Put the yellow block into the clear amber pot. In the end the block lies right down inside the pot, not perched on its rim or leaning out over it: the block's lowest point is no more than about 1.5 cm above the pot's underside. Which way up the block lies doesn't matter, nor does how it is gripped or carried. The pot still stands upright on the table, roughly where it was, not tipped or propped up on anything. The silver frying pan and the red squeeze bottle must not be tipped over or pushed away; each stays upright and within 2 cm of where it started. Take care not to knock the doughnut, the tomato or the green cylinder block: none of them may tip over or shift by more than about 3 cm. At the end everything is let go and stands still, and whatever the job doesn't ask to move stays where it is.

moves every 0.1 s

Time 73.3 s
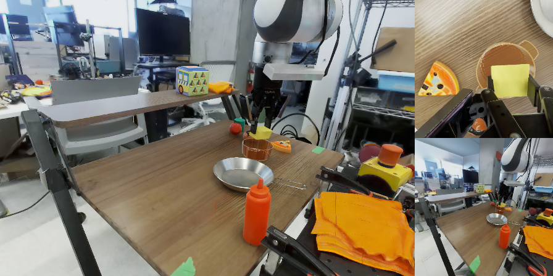C522 R542556401500600501407500464041e589413326

hold
R499502499
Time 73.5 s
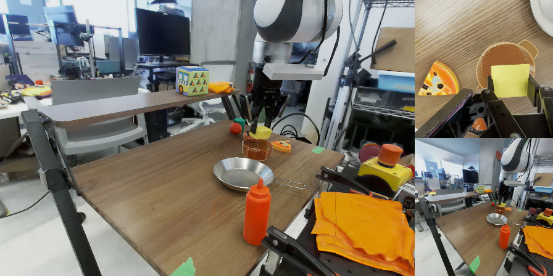C522 R542556401500600501406500465041e589413326

R499502499
R499502499
R499502499
R499502499
hold
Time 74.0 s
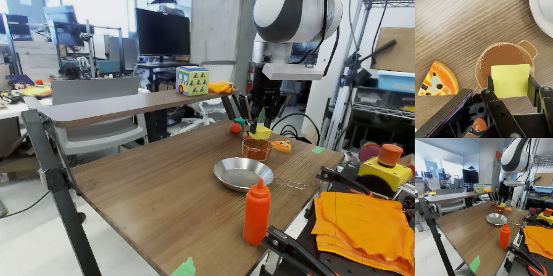C522 R542556401500600501406500465041e589413326

hold
hold
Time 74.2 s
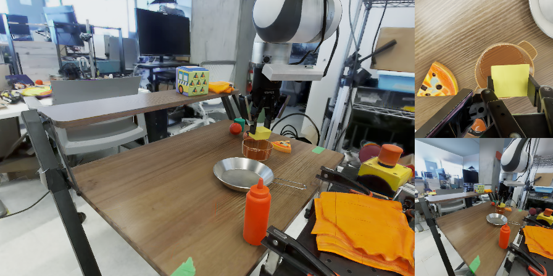C522 R542556401500600500406500465041e588414326

hold
hold
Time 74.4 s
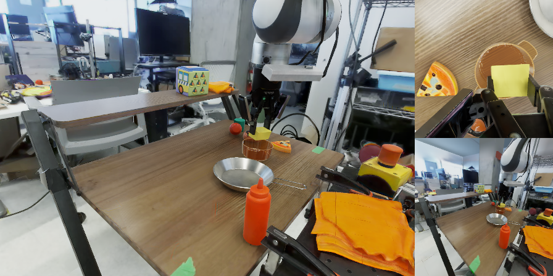C522 R541556401500600500406500465041e588414326

R500507501
R499515501
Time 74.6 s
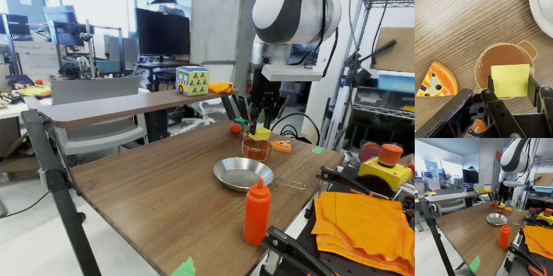C522 R542557401501600500406500465041e588414327

R499519501
R499521501
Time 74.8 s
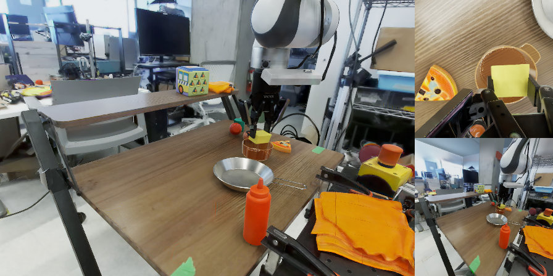C522 R542560400501600499406501465041e587415328

R498517502
R498511503
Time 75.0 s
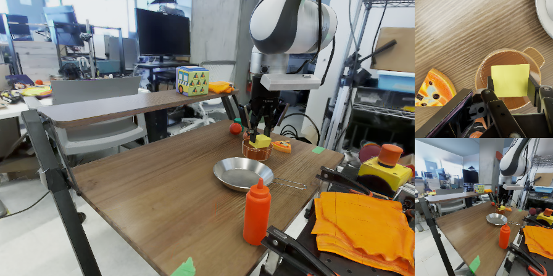C522 R542562400502600498407501465041e586417329

R497506503502500502490
R497502503502500502490
